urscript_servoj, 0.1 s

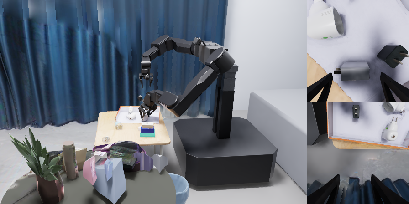R joints -91 51 109 -95 -71 43 64, 402 -265 204, -1 0 -100, 100 0 -1, 52. L joints 45 -8 -78 80 48 20 -67, 420 -82 44, 21 -25 -95, -76 -65 1, 81. Camera 575 1781 824, -10 -93 -34, -99 11 0
servoj([-1.5824, 0.8979, 1.9065, -1.6610, -1.2343, 0.7540, 1.1244]) # right
rq_move(123) # right
servoj([0.7929, -0.1325, -1.3680, 1.3957, 0.8387, 0.3566, -1.1623]) # left
rq_move(48) # left

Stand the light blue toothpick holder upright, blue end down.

rq_move(119) # right
servoj([0.8322, -0.1923, -1.3406, 1.4844, 0.8433, 0.3329, -1.1803]) # left
rq_move(47) # left
